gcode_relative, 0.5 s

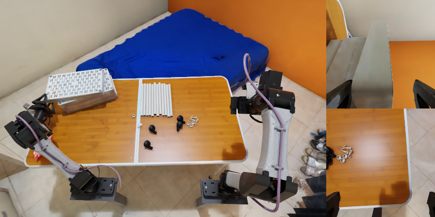R 274 -354 313, 47 0 -88, -2 -100 -1, 90. L 429 636 130, 100 1 -3, 3 -3 100, 64. Camera -137 -37 947, 53 2 -85, 2 -100 -1

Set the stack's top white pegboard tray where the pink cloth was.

T2 G91 G1 X0.4 Y-0.2 Z-0.6 A0.1 B-0.1 C0.0 S64.2
